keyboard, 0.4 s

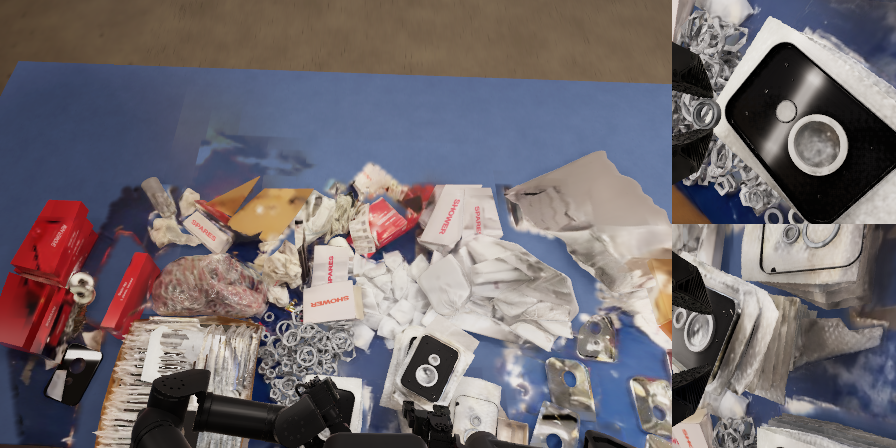R 230 1273 194, 7 88 47, -99 1 13, 49. L -40 1369 249, -7 95 29, -86 9 -51, 29. Camera 1527, 1 87 49, 100 -1 0

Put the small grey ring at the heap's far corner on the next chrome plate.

R> d41 r14 w8 i3 e3 L> d25 r7 s34 e8 x5
